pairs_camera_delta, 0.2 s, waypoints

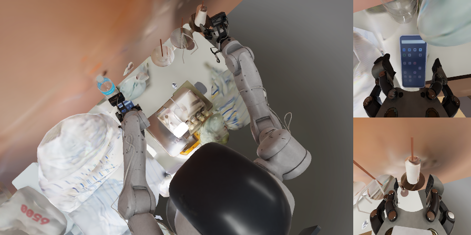R 142 -432 1143, -49 -79 38, 87 -49 10, 74. L -238 -31 1267, -29 -23 93, 83 -54 13, 99. Camera 1269, 0 -20 -98

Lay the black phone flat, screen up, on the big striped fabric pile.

R: position x=+0 y=+0 z=+0 grip=+1 | L: position x=+1 y=+6 z=+18 rotation rx=-0.3 ry=+0.4 rz=+0.4 grip=+1
